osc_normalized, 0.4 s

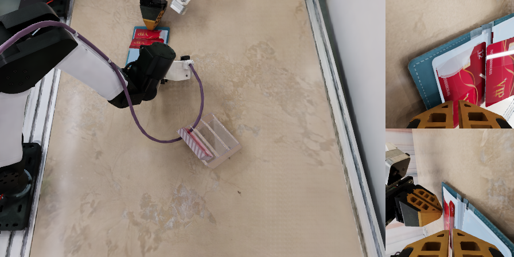R 313 46 41, 13 90 -42, -4 -41 -91, 0. L 285 155 22, -19 -63 -75, -22 -72 66, 0. Camera 382 -537 753, 2 44 -90, 100 -3 1

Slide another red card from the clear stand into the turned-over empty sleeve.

[0.000, -0.016, 0.000, 0.000, 0.000, 0.000, 1.00, 0.002, 0.000, -0.001, 0.000, 0.000, 0.000, 1.00]
